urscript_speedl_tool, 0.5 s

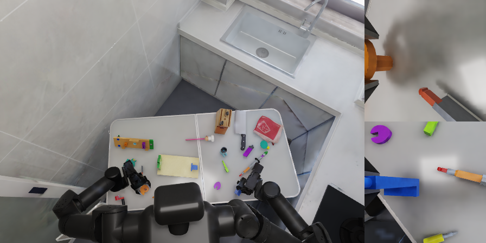R 333 1262 61, -4 99 -10, 81 -3 -58, 14. L -235 1329 64, 26 87 -42, 82 3 57, 56. Camera 1373, 0 93 35, 100 0 0

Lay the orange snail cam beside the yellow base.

speedl(in_tool([0.002, -0.001, 0.010, 0.03, -0.27, -0.06]), a=5) # right
rq_move(255) # right
speedl(in_tool([0.000, 0.000, 0.000, 0.00, 0.00, 0.00]), a=5) # left
rq_move(151) # left
